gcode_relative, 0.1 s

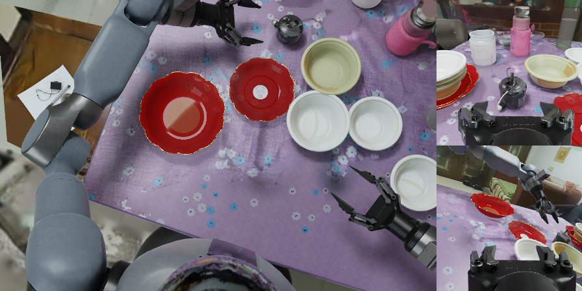R 318 -193 130, 40 85 -34, 89 -27 37, 68. L 637 85 69, 31 -83 -47, -94 -35 0, 88. Camera 119 24 1186, 18 6 -98, 31 -95 0

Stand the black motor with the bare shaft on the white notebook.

T1 G91 G1 X0.0 Y0.0 Z0.0 A0.0 B0.0 C0.0 S67.1
T2 G91 G1 X2.8 Y-4.2 Z-3.6 A0.0 B0.0 C-1.3 S88.9
